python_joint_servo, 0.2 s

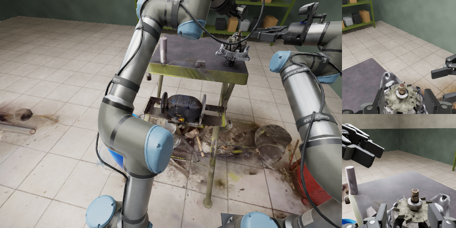R joints -94 -98 -72 -34 145 -19, 627 -267 1106, 60 77 -20, 79 -61 0, 56. L joints -110 -116 -27 -69 70 12, 634 -166 1161, 63 -62 -47, -70 -72 0, 54. Camera -96 37 1331, 68 5 -73, 9 -100 2
right.servo_j([-1.638, -1.702, -1.260, -0.588, 2.523, -0.338])
right.gripper.move(0.056)
left.servo_j([-1.926, -2.017, -0.477, -1.196, 1.225, 0.210])
left.gripper.move(0.054)

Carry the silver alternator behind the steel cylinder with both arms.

right.servo_j([-1.617, -1.706, -1.277, -0.540, 2.474, -0.304])
right.gripper.move(0.044)
left.servo_j([-1.929, -2.005, -0.540, -1.130, 1.223, 0.201])
left.gripper.move(0.028)
